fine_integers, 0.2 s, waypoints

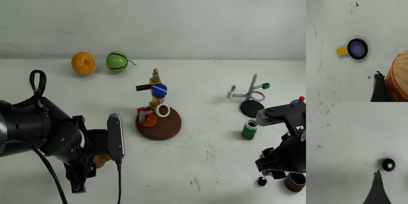R 315 -229 81, 33 8 -94, 25 -97 1, 42. L 342 156 62, 38 -4 -92, -92 -12 -37, 41. Camera 18 28 527, 74 -2 -67, -1 -100 1
31528,-22942,8129,-30369,-3876,-5368,4188,34192,15587,6240,-21460,19183,-4664,4070

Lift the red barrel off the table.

29934,-23701,7234,-30309,-4010,-5247,4139,34816,11541,8186,-22372,18713,-7029,0
